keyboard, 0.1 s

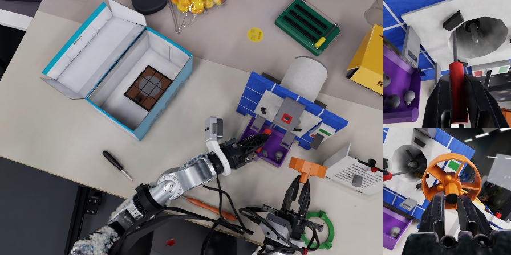R 218 662 76, 31 -23 92, 77 -52 -38, 13. L 154 705 180, 87 10 49, 21 -96 -18, 13. Camera 807, 0 96 28, 100 0 0

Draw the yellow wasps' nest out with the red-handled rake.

R> x13 L> a2 s2 x13
